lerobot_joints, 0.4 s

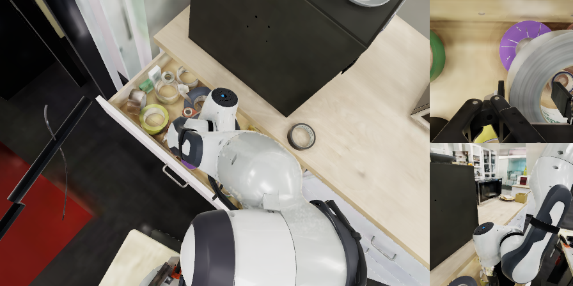R joints 19 43 8 -113 0 146 37, 479 261 -107, -19 0 -98, 20 98 -4, 56. Camera 252 233 811, 29 -1 -96, 45 -88 15
{"j1.pos": 19.2, "j2.pos": 43.0, "j3.pos": 7.6, "j4.pos": -113.4, "j5.pos": 0.2, "j6.pos": 146.5, "j7.pos": 37.3, "grip.pos": 65}

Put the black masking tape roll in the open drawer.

{"j1.pos": 17.4, "j2.pos": 33.5, "j3.pos": 8.3, "j4.pos": -116.9, "j5.pos": 0.9, "j6.pos": 141.0, "j7.pos": 36.3, "grip.pos": 64}
